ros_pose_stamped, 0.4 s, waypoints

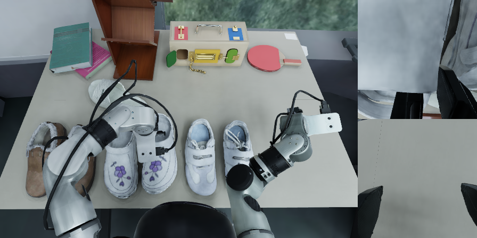R 376 -346 137, 38 -58 -72, -92 -19 -34, 81. L 326 122 95, 15 7 -99, -16 99 5, 12. Camera 89 6 688, 47 3 -88, 7 -100 0
right_pose: {position: {x: 0.3760, y: -0.3459, z: 0.1373}, orientation: {x: 0.680, y: -0.630, z: 0.365, w: 0.089}}
right_gripper: {position: 0.0805}
left_pose: {position: {x: 0.3259, y: 0.1215, z: 0.0952}, orientation: {x: -0.079, y: 0.993, z: 0.030, w: 0.077}}
left_gripper: {position: 0.0120}

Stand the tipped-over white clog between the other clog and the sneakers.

right_pose: {position: {x: 0.3761, y: -0.3458, z: 0.1373}, orientation: {x: 0.680, y: -0.630, z: 0.364, w: 0.088}}
right_gripper: {position: 0.0806}
left_pose: {position: {x: 0.3161, y: 0.1177, z: 0.0977}, orientation: {x: -0.074, y: 0.994, z: 0.025, w: 0.081}}
left_gripper: {position: 0.0000}
